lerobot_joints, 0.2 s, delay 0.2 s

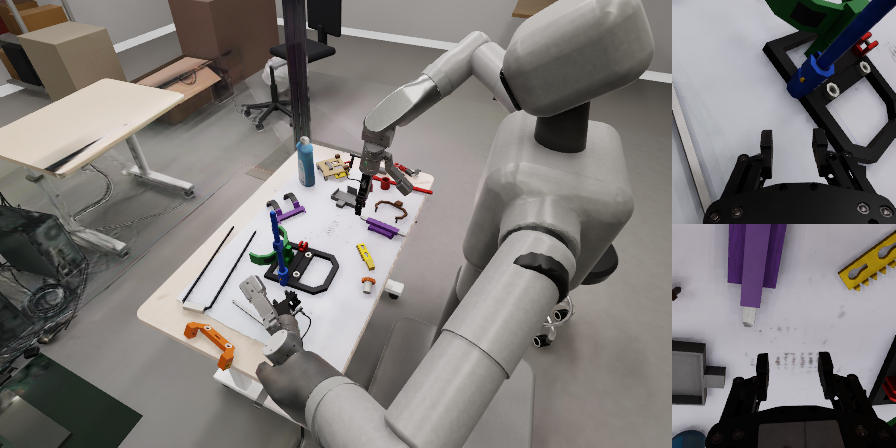R joints 102 45 -127 -101 -28 -33 43, 402 -193 100, 9 9 -99, -10 99 8, 39. L joints -42 63 81 -89 -85 4 -19, 456 187 61, 55 -67 -50, -51 -74 44, 31. Camera 95 614 844, 32 -65 -69, -90 -44 0
{"right_j1.pos": 101.9, "right_j2.pos": 45.5, "right_j3.pos": -127.3, "right_j4.pos": -100.9, "right_j5.pos": -27.6, "right_j6.pos": -33.4, "right_j7.pos": 43.4, "right_grip.pos": 55, "left_j1.pos": -41.7, "left_j2.pos": 62.8, "left_j3.pos": 81.3, "left_j4.pos": -88.8, "left_j5.pos": -85.0, "left_j6.pos": 3.9, "left_j7.pos": -18.9, "left_grip.pos": 44}

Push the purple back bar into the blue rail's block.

{"right_j1.pos": 101.3, "right_j2.pos": 44.8, "right_j3.pos": -128.5, "right_j4.pos": -99.2, "right_j5.pos": -23.1, "right_j6.pos": -32.0, "right_j7.pos": 46.9, "right_grip.pos": 57, "left_j1.pos": -41.7, "left_j2.pos": 62.8, "left_j3.pos": 81.3, "left_j4.pos": -88.8, "left_j5.pos": -85.0, "left_j6.pos": 3.9, "left_j7.pos": -18.9, "left_grip.pos": 44}
